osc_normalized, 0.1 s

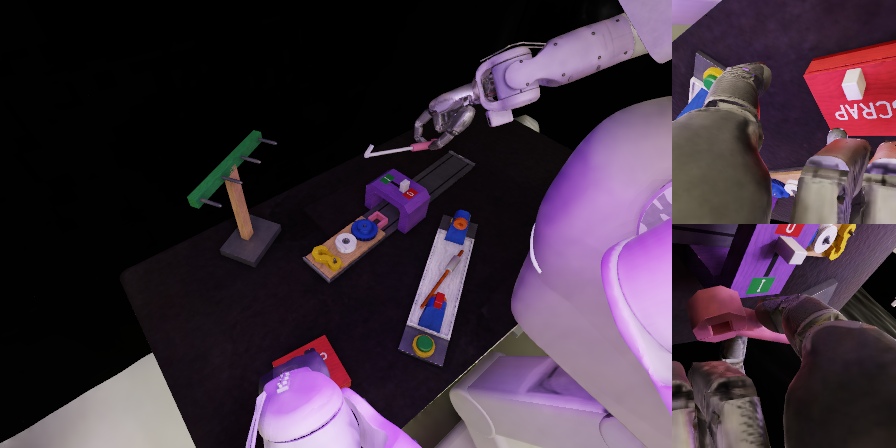R 488 -91 159, -9 52 -85, -95 20 23, 13, tips -52 -84 193, -47 -102 193, -28 -77 100, -9 -79 93, 10 -87 83. L 208 418 122, -15 -19 -97, 98 11 -17, 60, tips -58 62 199, -56 132 200, -23 75 103, -3 77 97, 16 85 87. Camera 59 525 703, 52 -42 -75, -63 -78 -1

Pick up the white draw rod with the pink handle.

[-0.036, 0.046, -0.018, -0.030, 0.003, 0.066, 1.00, 0.000, 0.000, 0.000, 0.000, 0.000, 0.000, 0.000, 0.000, 0.000, 0.000, 0.000, 0.000, 0.000, 0.000, 0.000, 0.000, 0.000, 0.000, 0.000, 0.000, 0.000, -0.31, 0.000, 0.000, 0.000, 0.000, 0.000, 0.000, 0.000, 0.000, 0.000, 0.000, 0.000, 0.000, 0.000, 0.000, 0.000]
